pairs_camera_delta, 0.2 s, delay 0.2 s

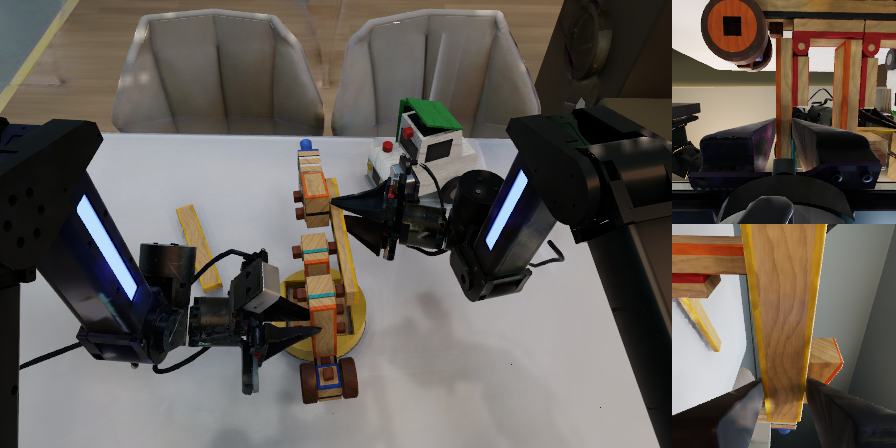R 4 -16 691, -98 -17 13, 0 -63 -77, 31. L -30 123 617, 96 7 28, -13 -76 64, 16. Camera 702, 0 -64 -76

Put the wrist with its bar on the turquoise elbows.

R: position x=-2 y=+1 z=+0 rotation rx=+0.0 ry=+0.7 rz=+0.8 grip=-31 | L: rotation rx=+0.1 ry=+0.0 rz=+0.0 grip=-16
